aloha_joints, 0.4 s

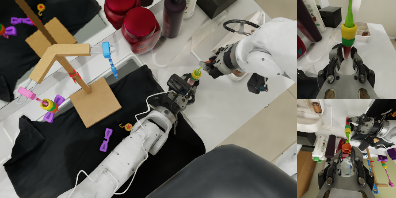R joints -89 83 70 -138 -127 16 -6, 316 -301 229, 33 13 -93, -33 94 2, 26. L joints 34 -93 13 -63 34 4 16, 332 -285 62, 26 -95 -18, -96 -27 3, 21. Camera 211 -7 980, 17 -13 -98, -61 -79 0
[0.587, -1.631, 0.228, -1.107, 0.587, 0.073, 0.278, 0.18, -1.553, 1.443, 1.215, -2.411, -2.215, 0.280, -0.110, 0.22]

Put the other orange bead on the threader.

[0.587, -1.631, 0.228, -1.107, 0.587, 0.073, 0.278, 0.00, -1.569, 1.447, 1.240, -2.394, -2.191, 0.271, -0.118, 0.00]
